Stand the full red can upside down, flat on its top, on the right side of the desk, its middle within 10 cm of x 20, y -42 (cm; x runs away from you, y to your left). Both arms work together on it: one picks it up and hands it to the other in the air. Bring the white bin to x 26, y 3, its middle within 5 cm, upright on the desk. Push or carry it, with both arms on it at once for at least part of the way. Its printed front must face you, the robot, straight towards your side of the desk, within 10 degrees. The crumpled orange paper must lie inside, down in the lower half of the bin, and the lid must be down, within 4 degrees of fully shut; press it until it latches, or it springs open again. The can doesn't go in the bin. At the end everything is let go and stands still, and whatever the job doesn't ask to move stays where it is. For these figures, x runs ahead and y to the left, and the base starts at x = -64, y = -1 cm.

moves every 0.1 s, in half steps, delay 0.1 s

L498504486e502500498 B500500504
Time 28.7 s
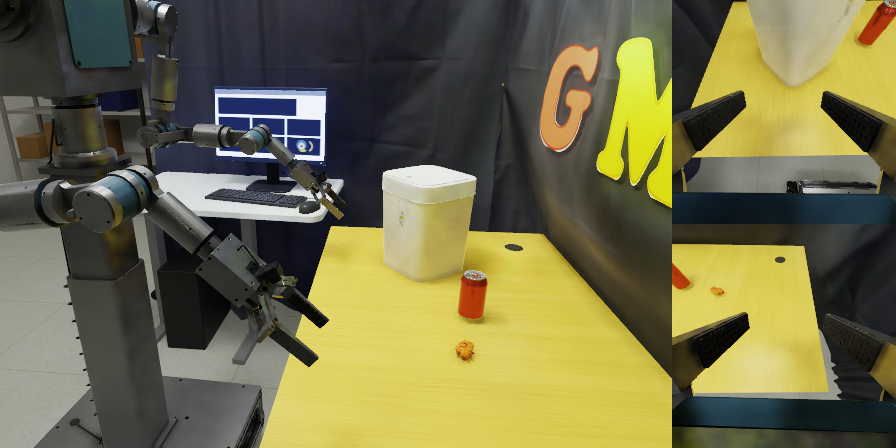C519 R493599397574567490488498401093e350550411 L505614595572569491488500401093e363552618 E500548

R501496492 L491510437497504505500e510502486
R501496490 L478522386495508509500e519502479
R501498494 L466526345495512511500e524502472
R499498494 L453524321497514510500e530502466
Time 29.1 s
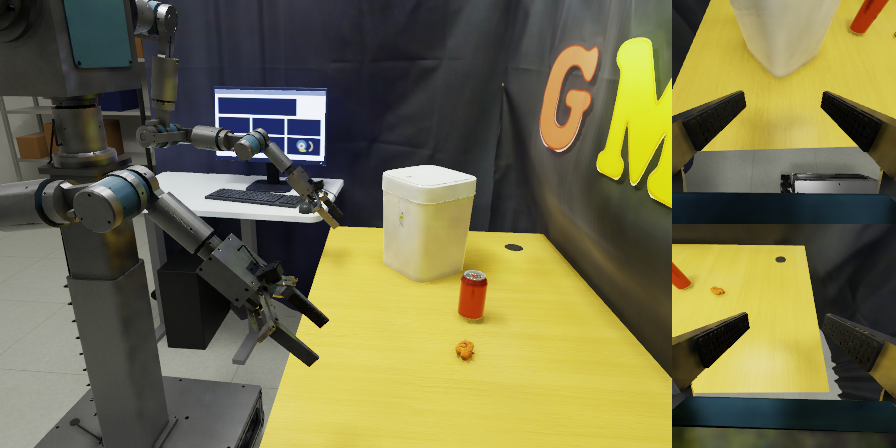C519 R493599397574567490488498401093e350550411 L500619581567573488485498401093e365552616 E500548

R499498494 L443514308499514508500e531502459
L437500307503514504500e532500455
L436484313504514497500e532498453
L440470331503514492500e530496455
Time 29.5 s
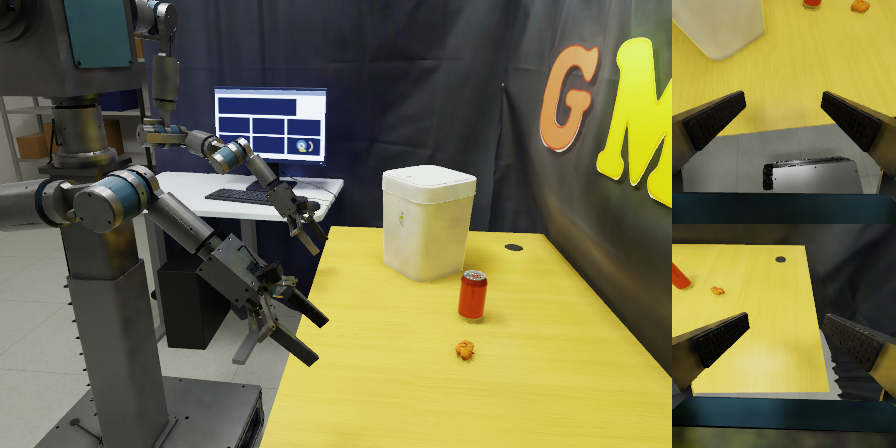C519 R493599397574567490488498401093e350550411 L486624544561577483477497403093e371553609 E500548

L445460352500512488500e524496458
L453456377500510488500e521494463
L465458406498508488500e518494469
L481466438497506492500e511496480
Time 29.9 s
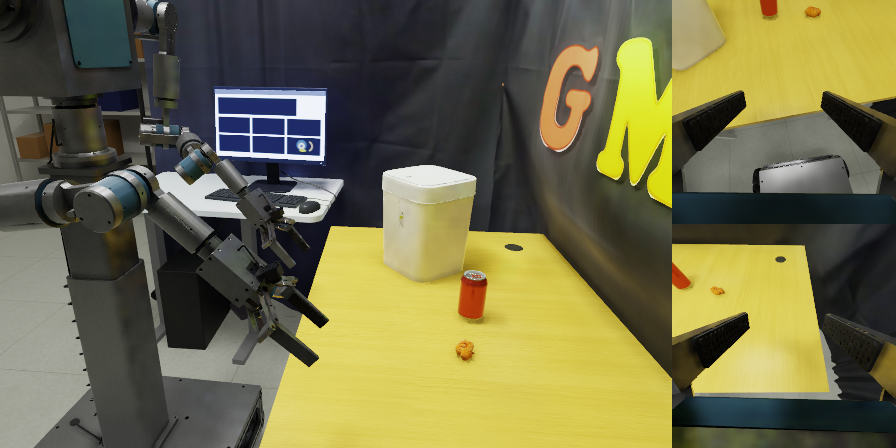C519 R493599397574567490488498401093e350550411 L475619517565573480470500404093e376552602 E500548

L494480471e504498487
L502486484
L502488488
L502486488
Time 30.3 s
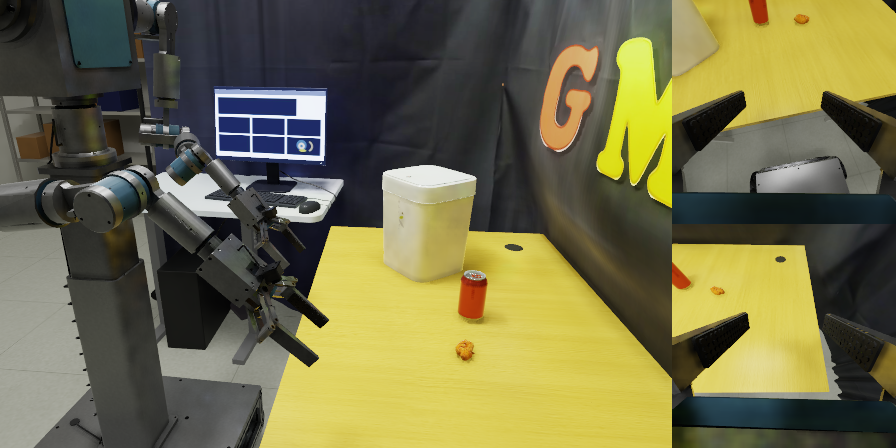C519 R493599397574567490488498401093e350550411 L473617512566572479469501405093e376552600 E500548

L500488488
L502488488
L501492492
L501496496
L500496498
hold
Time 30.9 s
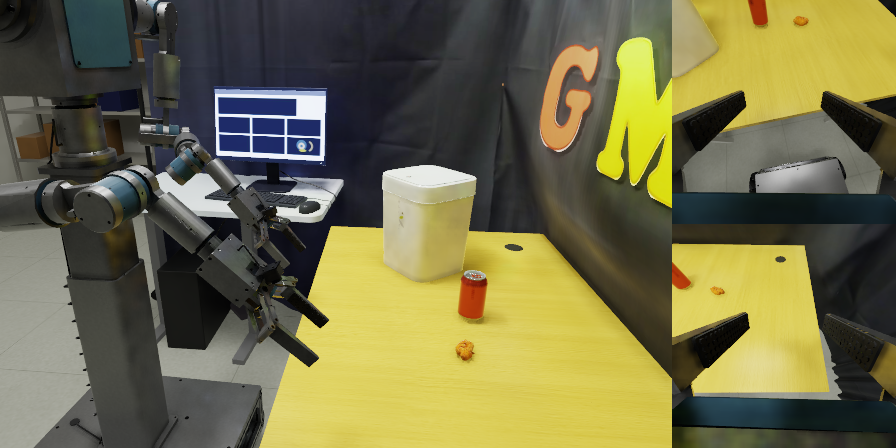C519 R493599397574567490488498401093e350550411 L473616512566572478469500405093e377552600 E500548

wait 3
B504502498
B509505497
B513507496
B516509495
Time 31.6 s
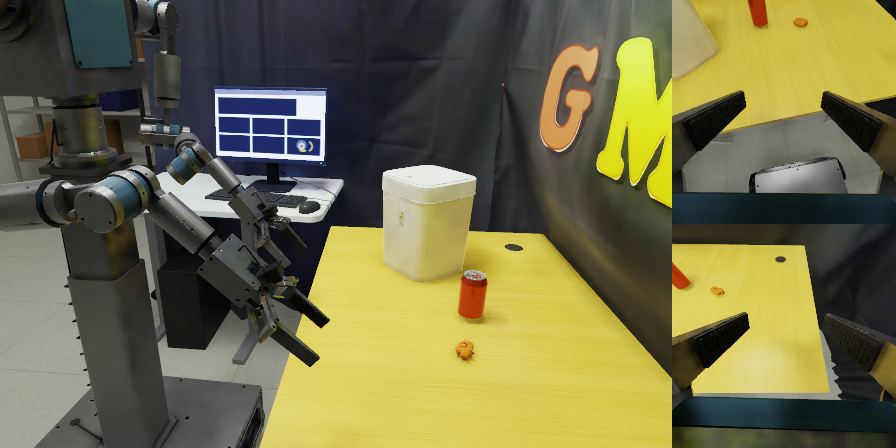C519 R494599397574567490488498401093e351550412 L474615512566572478469500405093e377552600 E500548

B517509495
B517510494
B517510494
B517510494
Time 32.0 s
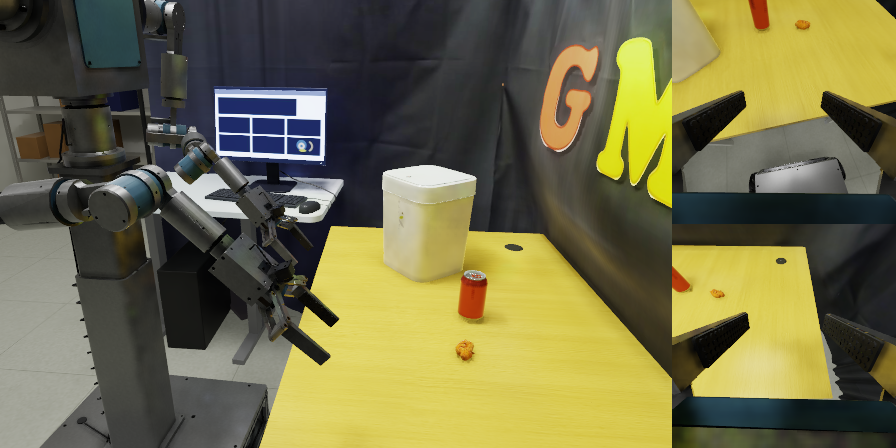C519 R498599398573567489487498401093e354550413 L479615513566572478468500405093e382552601 E500548

B517510494
B517509494
B517509494
B517509494
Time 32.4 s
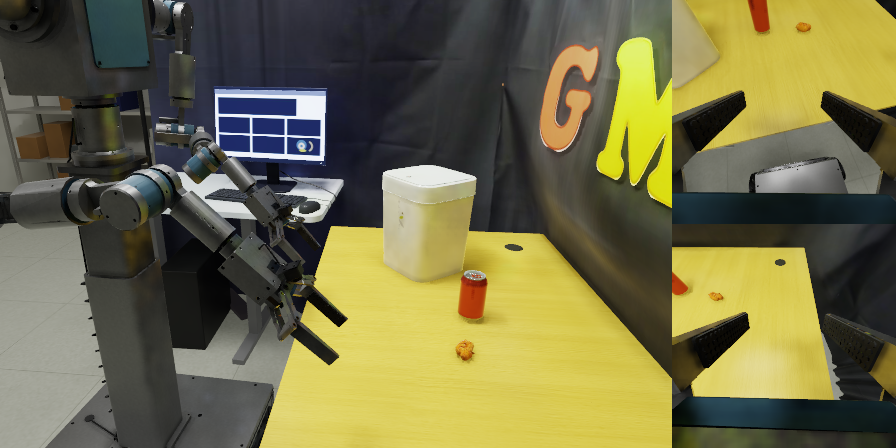C519 R501599398573567489486498401093e358550415 L483615513566572477467500406093e388552603 E500548

B518510494
B518510495
B518510494
B517510494
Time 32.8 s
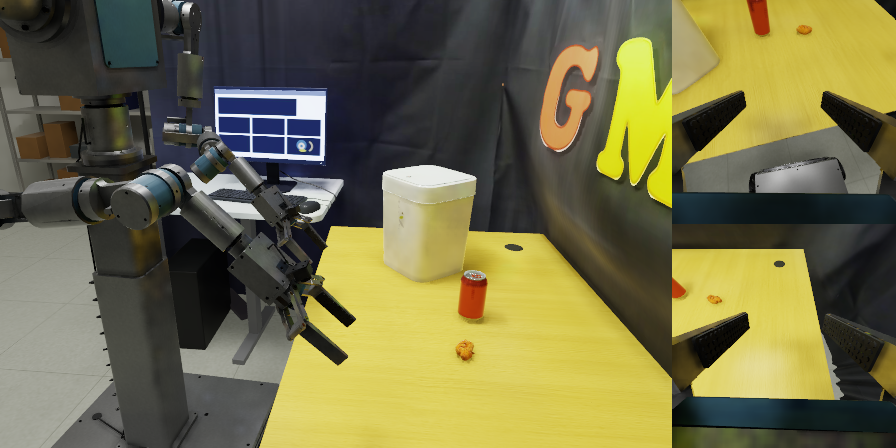C519 R504599398573567488485498401093e361550416 L488615513566572476466500406093e393552604 E500548

B517510494
B517510494
B517510495
B517510494
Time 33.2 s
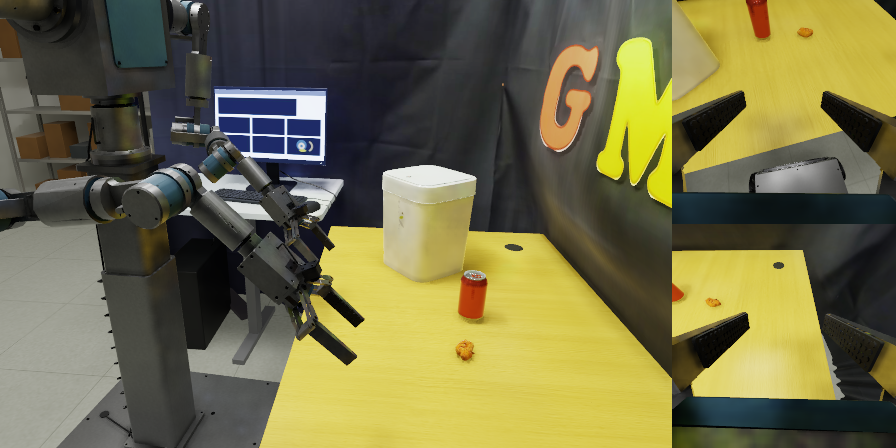C519 R508599398573567487484498401093e365550418 L492615513565572476465500406093e399552605 E500548

B517510494
B517509494
B517509494
B518509494
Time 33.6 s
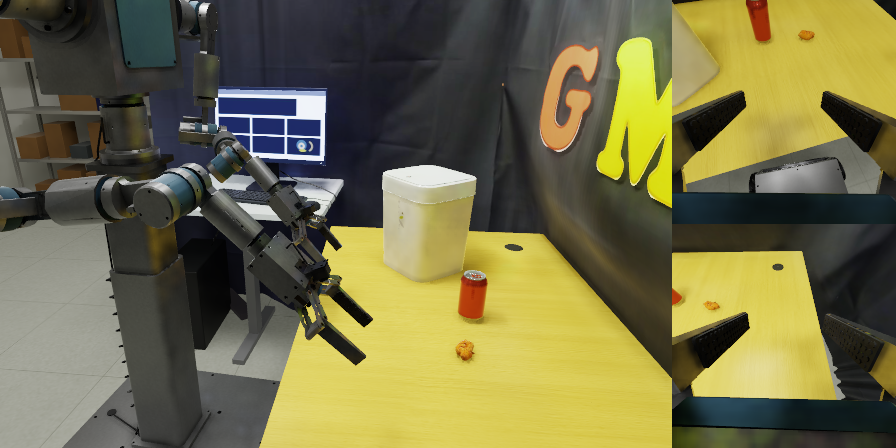C519 R511599398573567486483498401093e369550419 L497615513565572475464500407093e405552606 E500548

B518510494
B518510495
B517510495
B517510494
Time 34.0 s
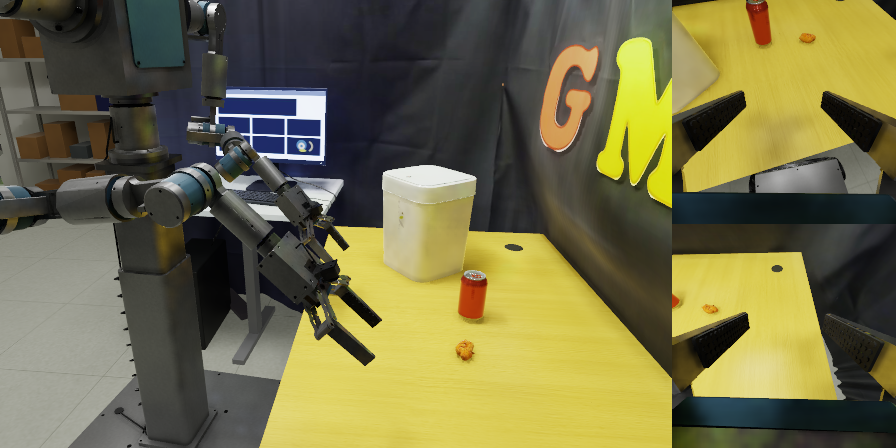C519 R515599397573567485482498402093e372550421 L502615513565572474463500407093e410552607 E500548

B517510494
B517510494
B517510494
B517510494
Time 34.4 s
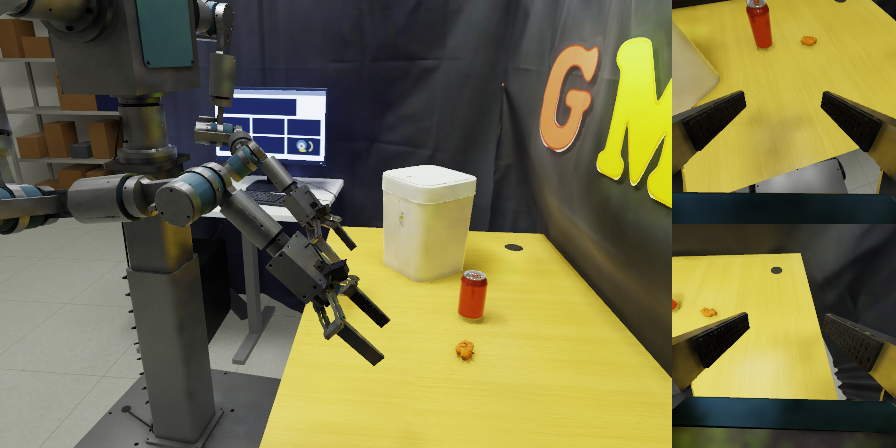C519 R518599397573567485481498402093e376550422 L506615513564572473462500408093e416552608 E500548

B517510494
B517510494
B517510494
B517510494
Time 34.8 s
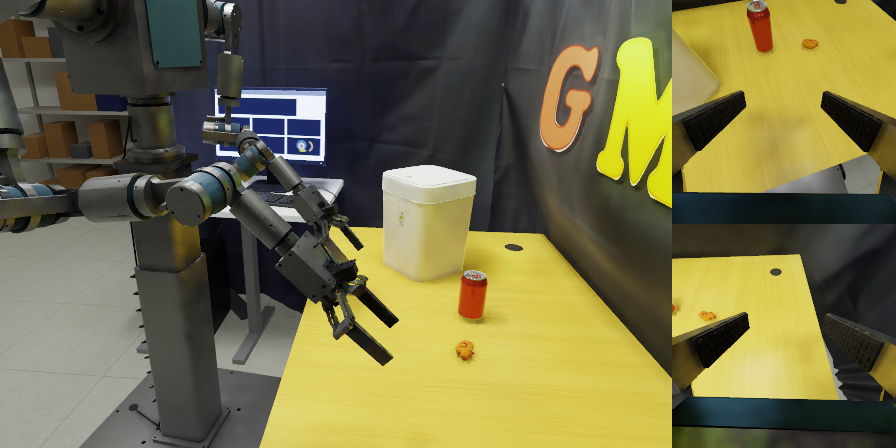C519 R521599397572567484480498402093e379550424 L511615513564572473461500408093e422552609 E500548

B517509494
B517509495
B517509494
B517510494
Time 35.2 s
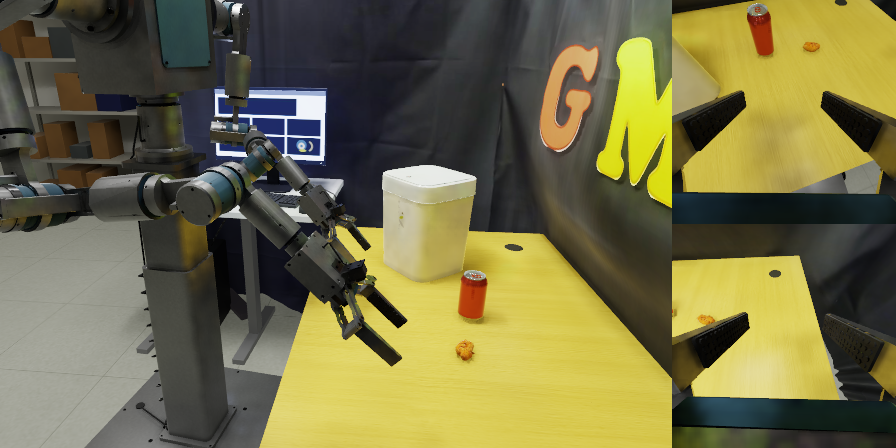C519 R524599397572567483479498402093e383550425 L515615513564572472460500408093e427552610 E500548

B517510494
B518510494
B518510495
B518510495
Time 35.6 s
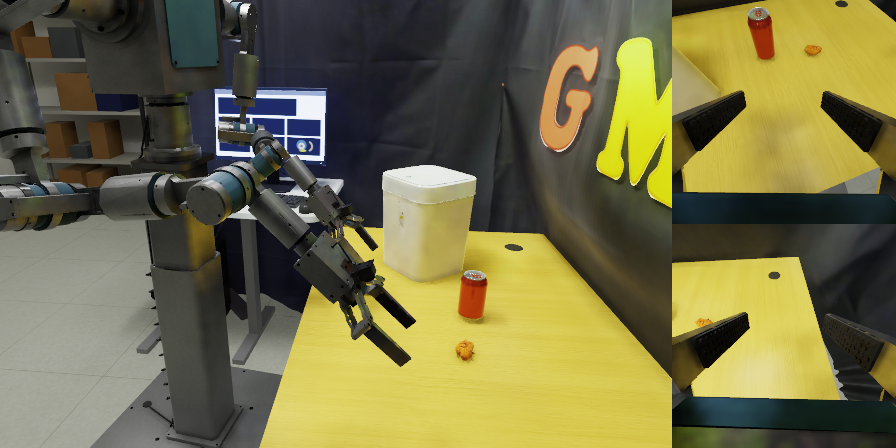C519 R528599397572567482478498403093e387550426 L520615513564572471459500409093e433552611 E500548

B517510494
B517510494
B517510494
B517510494
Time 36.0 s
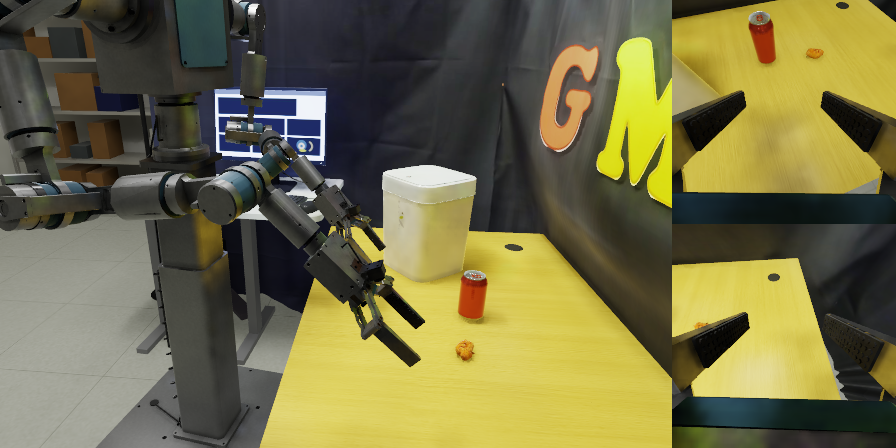C519 R531599396572567481476498403093e390550427 L525615513563572471458500409093e439552611 E500548

B517510494
B517510494
B517510494
B517510494
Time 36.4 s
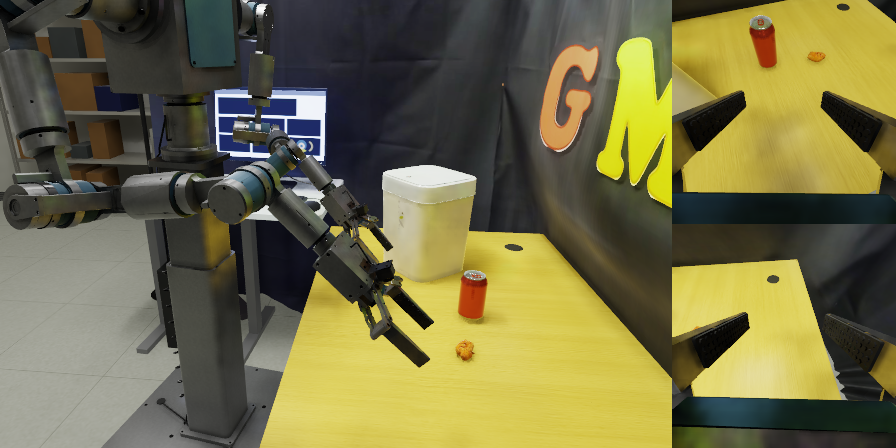C519 R534599396572567481475498403093e394550429 L529615512563572470457500410093e444552612 E500548

B517510494
B517509494
B517509494
B517509495
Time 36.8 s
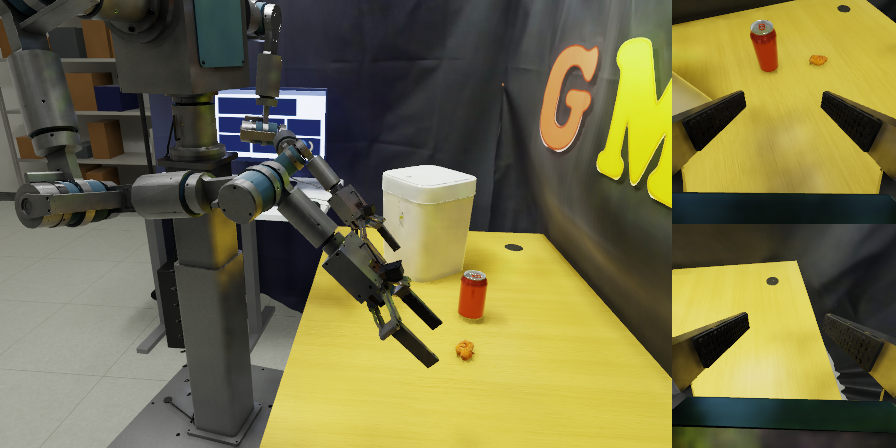C519 R538599396571567480474498403093e398550430 L534615512563572469456500410093e450552613 E500548

B517510495
B517510494
B517510494
B517510494
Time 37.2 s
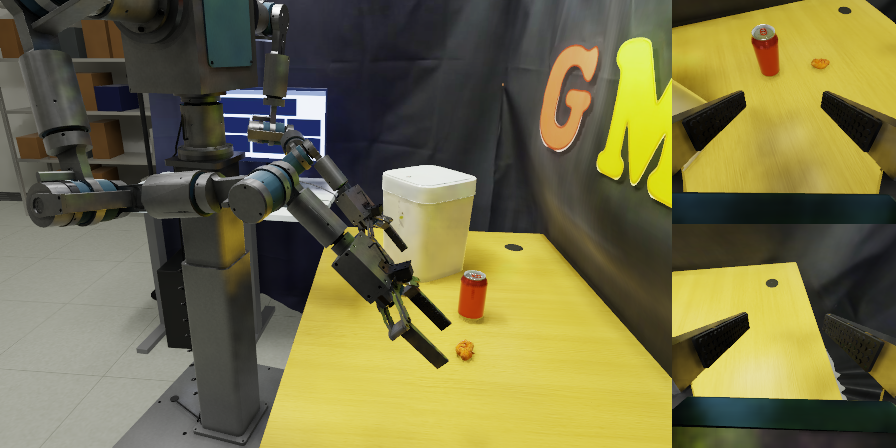C519 R541599395571567479473498404093e401550431 L538615511562572469455500411093e456552613 E500548

B517510494
B517510494
B517510494
B517510494
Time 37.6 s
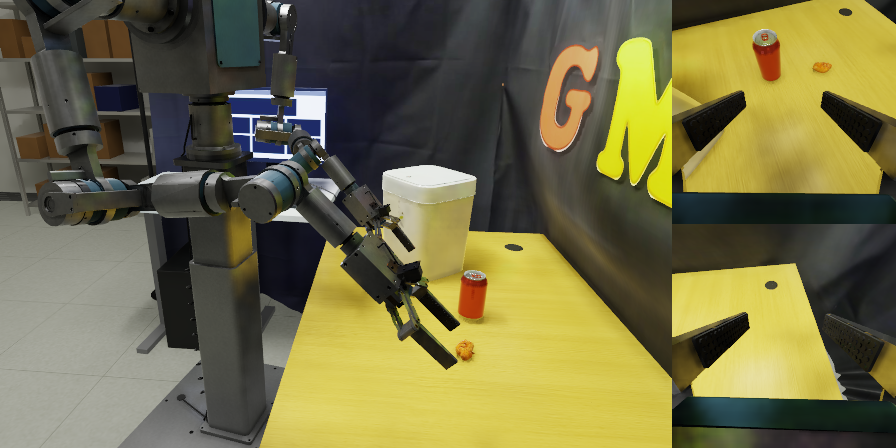C519 R544599395571567478472498404093e405550432 L543615511562572468454500411093e461552614 E500548

B517510494
B517510494
B517510494
B517510495
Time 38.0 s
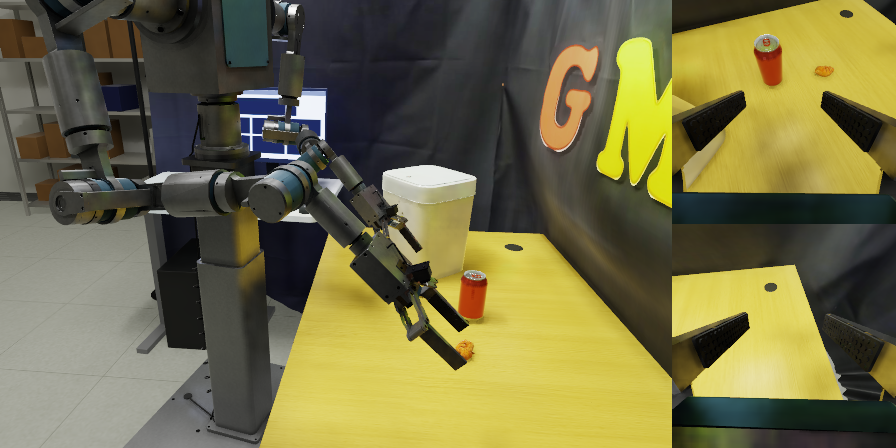C519 R548599394571567477471498404093e409550433 L548615511561572467453500412093e467552614 E500548

B517510494
B517510494
B517510494
B517510494
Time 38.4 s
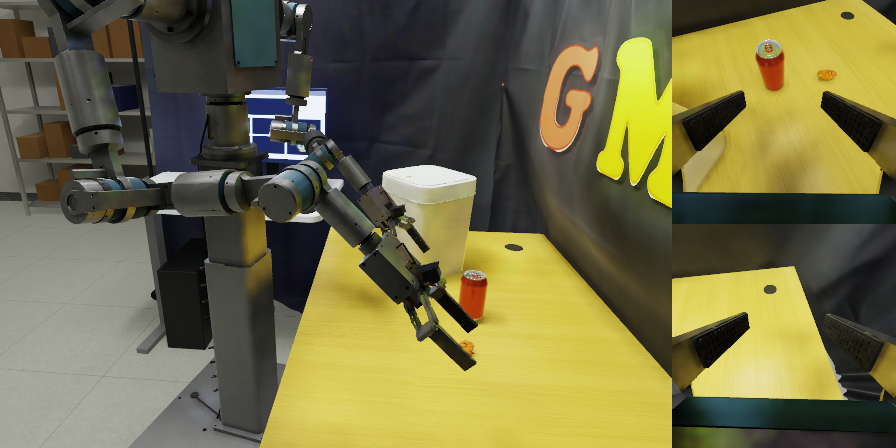C519 R551599394570567477470498405093e412550434 L552615510561572466452500412093e473552614 E500548

B517510494
B517510494
B517510494
B517509494
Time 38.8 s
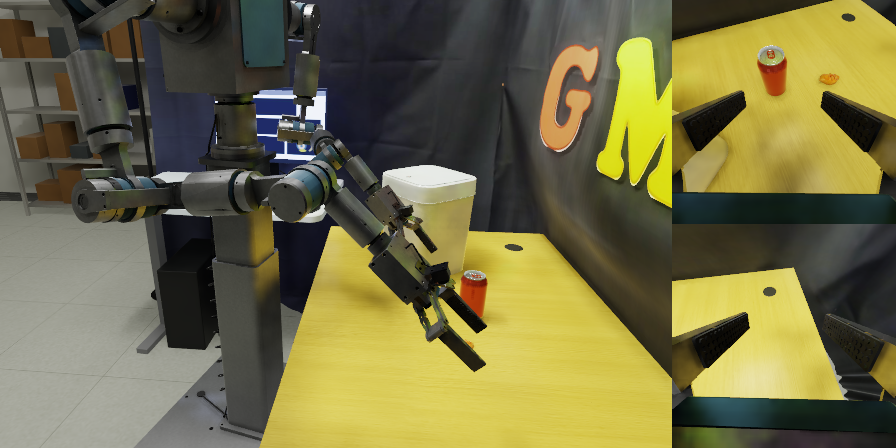C519 R554599393570567476469498405093e416550435 L557615509561572466451500413093e479552615 E500548

B517509495
B517510495
B517510494
B517510494
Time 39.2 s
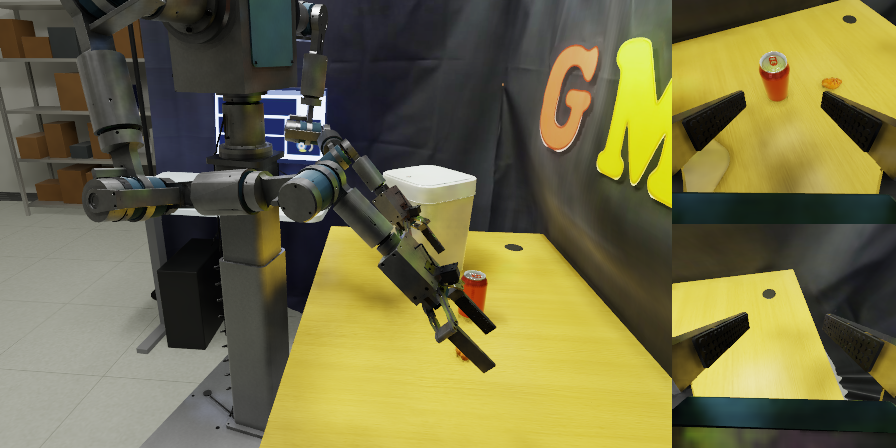C519 R558599392570567475468498405093e420550436 L561615509560572465450500413093e484552615 E500548

B518510494
B517510494
B517510494
B517510494
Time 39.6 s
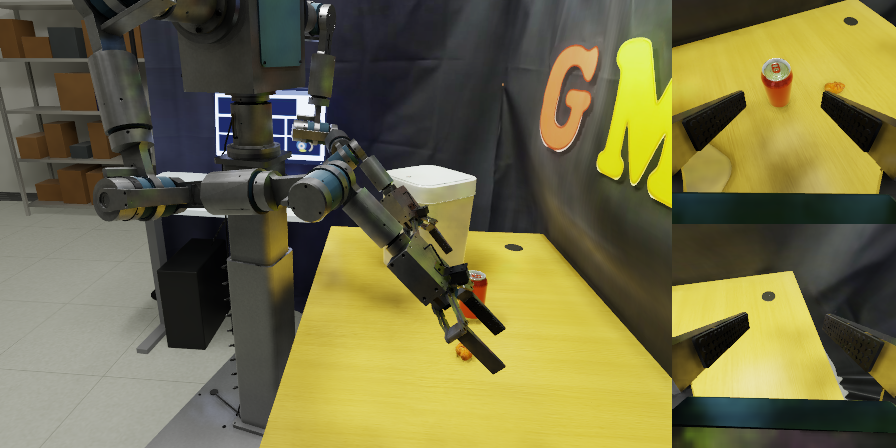C519 R561599392570567474467498406093e424550436 L566615508560572464449500414093e490552615 E500548

B513507496
B508505498
B504503499
hold
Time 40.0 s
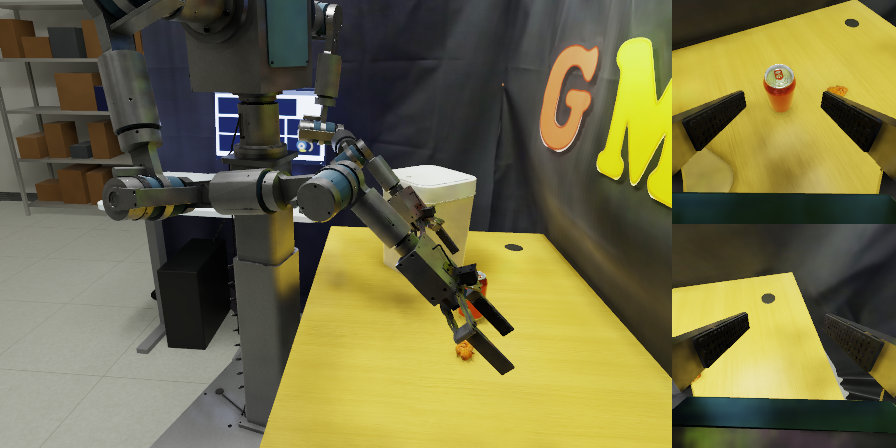C519 R563599391569567474466498406093e427550437 L569615507560572464448500414093e495552615 E500548

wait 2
L509508495e503498492
L528524483501500497500e517494478
L549542471e532488466
L561552468e543482460
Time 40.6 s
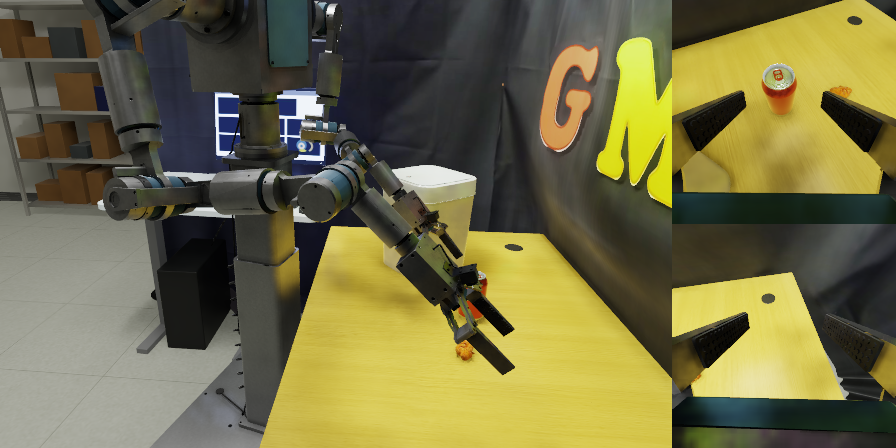C519 R564599391569567474466498406093e427550437 L573620505560572465448501414093e497551612 E500548

L560554471e543480460
L550546479498500501500e536482465
L531528486e522488479
L511510494e509494490
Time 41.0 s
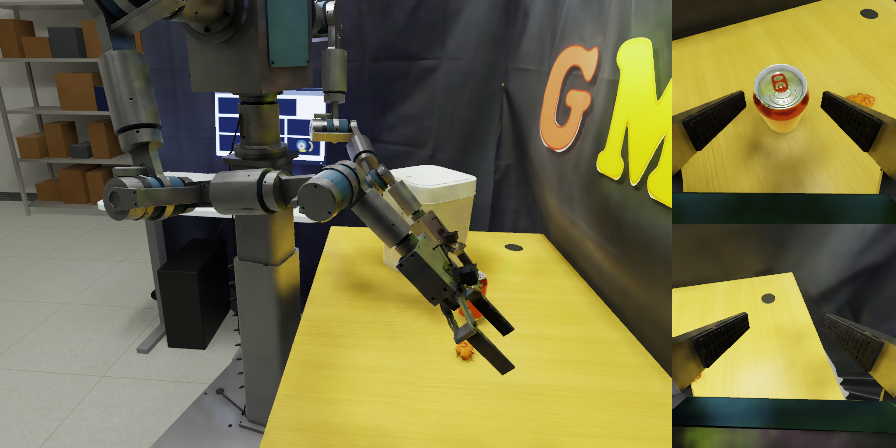C519 R564599391569567474466498406093e427550437 L584630501560571464449501414093e504547605 E500548

hold
hold
hold
hold
L500500500501500502460
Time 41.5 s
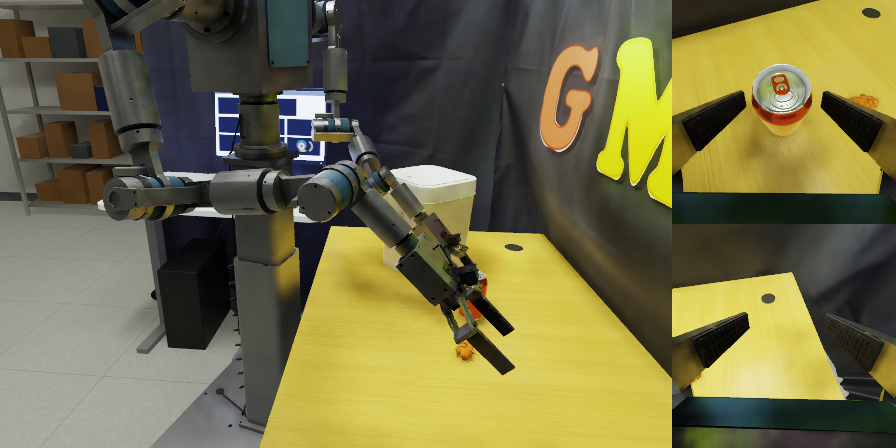C519 R564599391569567474466498406093e427550437 L585631500560571464449500414093e505547604 E500548

L500500500501500502460
L500500500500500500460
L500500500500500500460
L500500500500500500460
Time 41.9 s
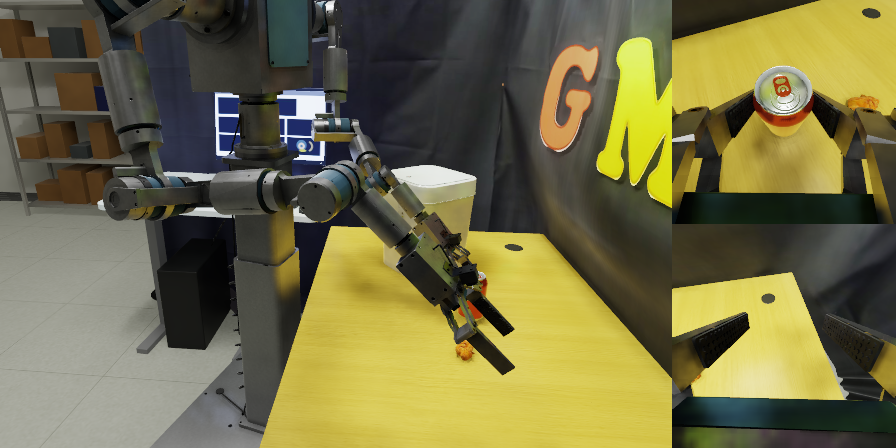C519 R564599391569567474466498406093e427550437 L585631500560571464448501414064e506547604 E500548

L500500500500500500460
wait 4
R500492511 L500486500
R499486520 L500474500
R496476534 L500452500
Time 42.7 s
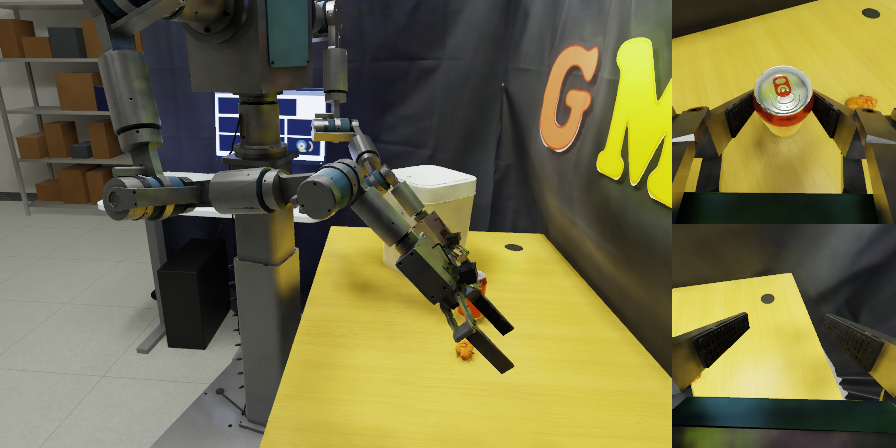C519 R563598392569567473466498406093e427550438 L585629501560572465449500414064e505547604 E500548

R495466549 L499436498
R498466550510502498500 L499440492492496507490
R497470548518504497500 L496444484485494512490
R497472542529506498500 L494450479479492517490
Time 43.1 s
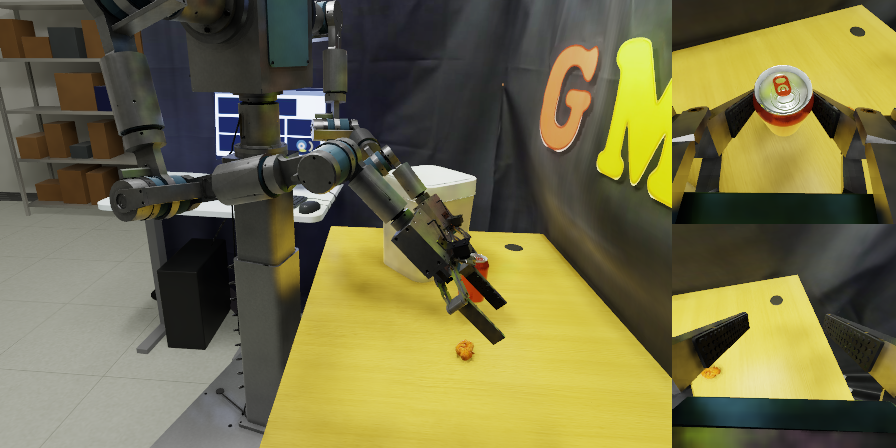C519 R562591401569568476465502406093e427551442 L584617498558572462450495414064e505547606 E500548

R496474540535506497500 L493456475474490521490
R498472539535506495500 L494458472472490521490e515498511
R498472539535506495500 L494458472472490521490e520496514
R498472539536508495500 L494456472474490521490
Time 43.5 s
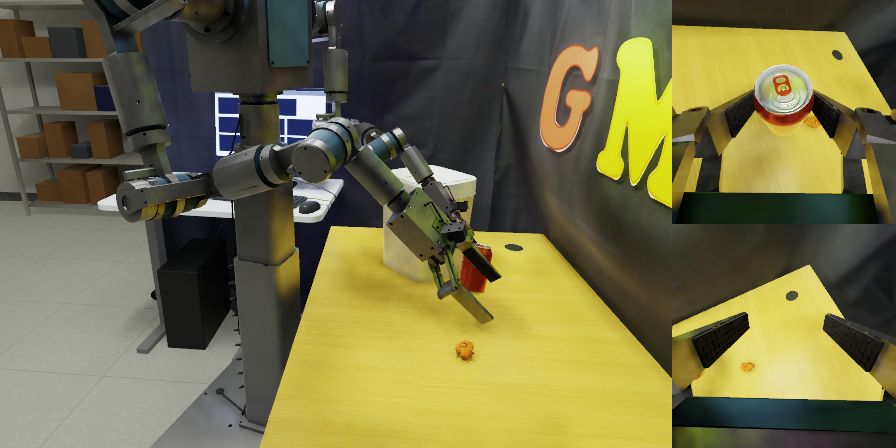C519 R561586410570571490461526412093e430550444 L583608494550573453459472413064e506547607 E500548

R498472539536508495500 L492456473474490521490
R498474539536506495500 L493456471472488521490
R498474539535506495500 L494458472472488523490e519496512
R498474539535506495500 L493456471472490521490e526496518
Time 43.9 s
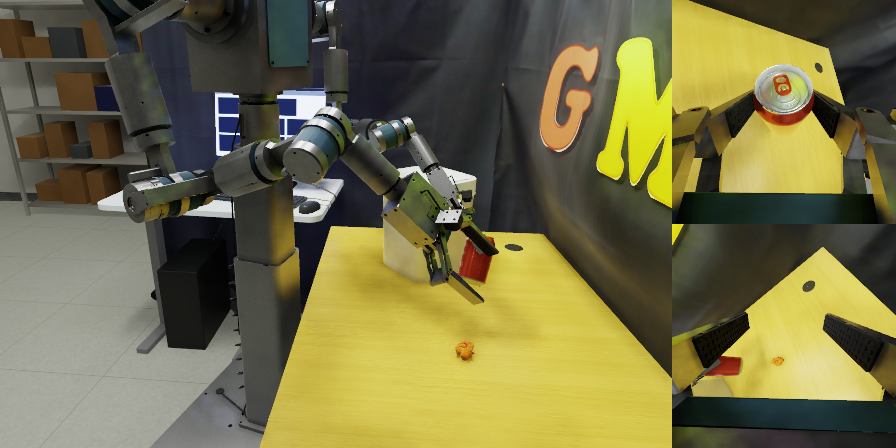C519 R561580418572569504458550424093e432550446 L581599487543570442473449418064e507547609 E500548

R498472539536506495500 L496454474473490519490
R498472539537508497500 L494456472472490521490
R498472539535508497500 L491456471472490521490
R498472539535506495500 L492456473472490523490e507500508
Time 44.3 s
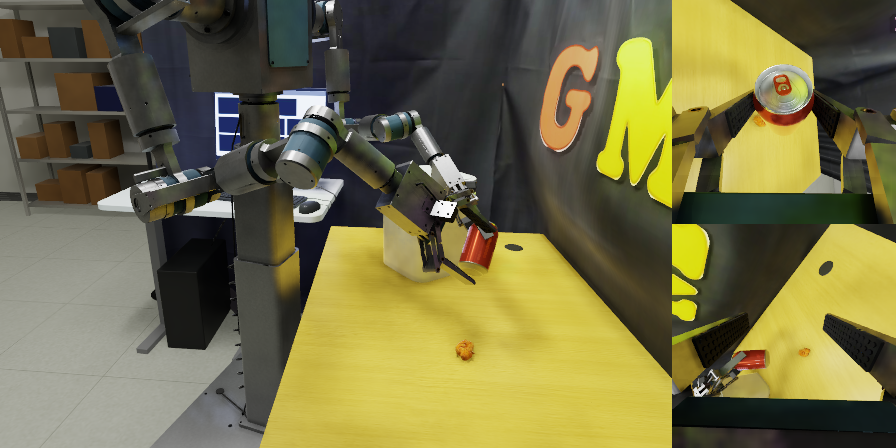C519 R560574426575563518455569443093e434549449 L580591482538563432488430429064e509547611 E500548

R498472539536506495500 L494456472472490523490e512498510
R496474540536506495500 L496454474473490519490
R498472539535506495500 L495458474474488521490
R498474539535508497500 L493456471472488521490
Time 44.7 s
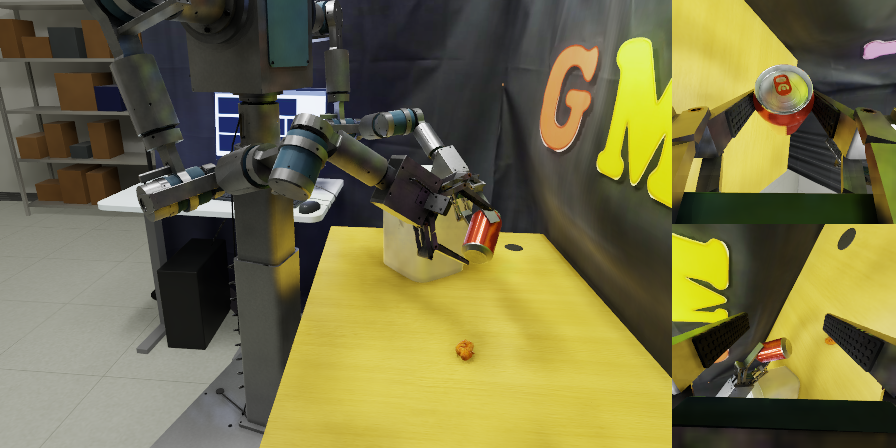C519 R560568434579554530456583465093e435549454 L579582476535554424506417444064e508548611 E500548

R498472539536508495500 L494454472472490521490e500502504
R496472540536506495500 L492456473472490523490e503500507
R495474538535506495500 L494456472474490521490
R497472537535506495500 L494456472472490521490
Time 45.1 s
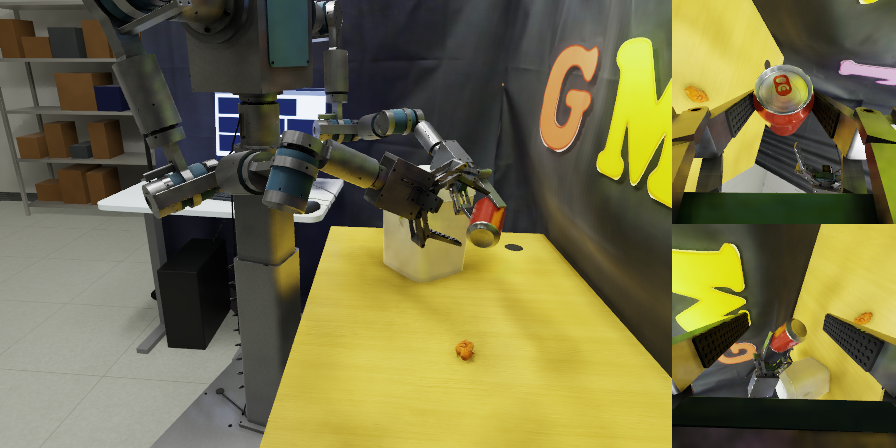C519 R559562442582542538458590491093e435548461 L578572470534543416524410463064e506548610 E500548

R497472537537506497500 L491454471472490521490
R498480529526506496500 L495466481480492516490e493502498
R499486520518504497500e477504507 L497476486486494509490e507500506
R500494511510502498500e480506493 L500488494493498503490
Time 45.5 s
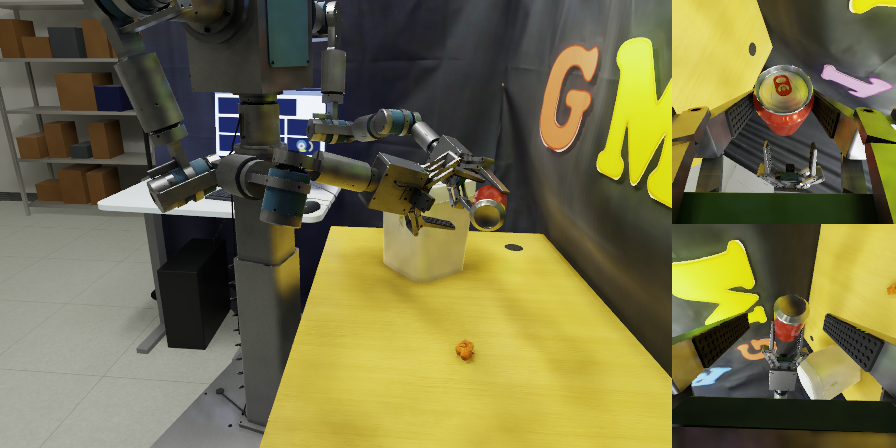C519 R559557449585531543460591513093e434548467 L576564465534533412540410482064e502549608 E500548

L499496498
hold
hold
hold
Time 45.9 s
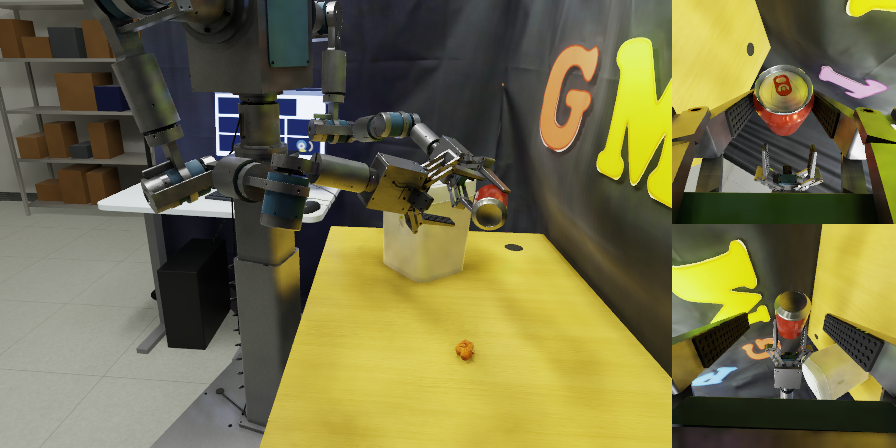C519 R559556450585529543461591516093e433548467 L577564465535532412540410483064e503549609 E500548

R530510512e517496504
R586532540e545488513
R596534551e551484517
R548514531e527490509
R511500506
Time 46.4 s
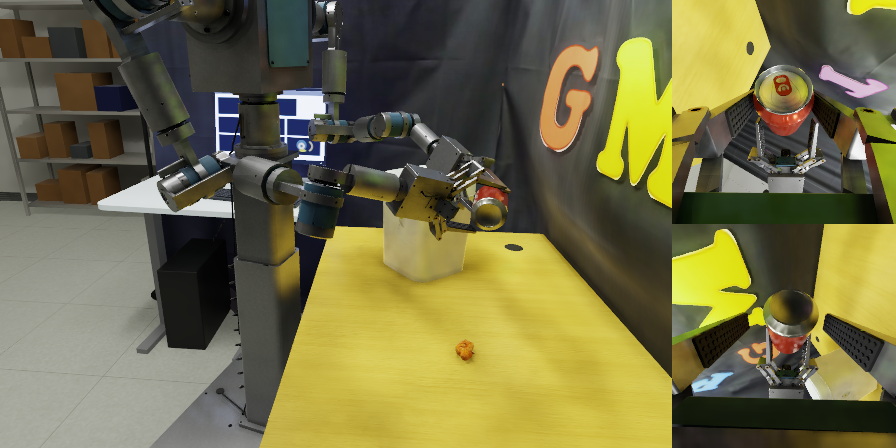C519 R572562457585529544461590516093e438546469 L576564464535532412540410483064e503549609 E500548

hold
hold
hold
R500500500501500502460
